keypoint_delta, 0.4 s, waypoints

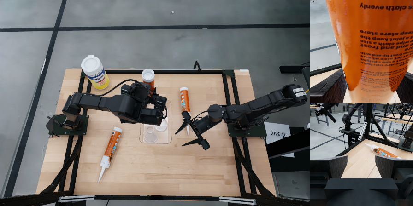R 104 802 169, -85 23 -47, -49 -6 87, 56. L -33 691 364, 32 42 85, 94 1 -35, 46. Camera 1029, -1 92 39, 100 1 0

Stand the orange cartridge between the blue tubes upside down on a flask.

R500500500502500496498499504 L503548500458500515542500484
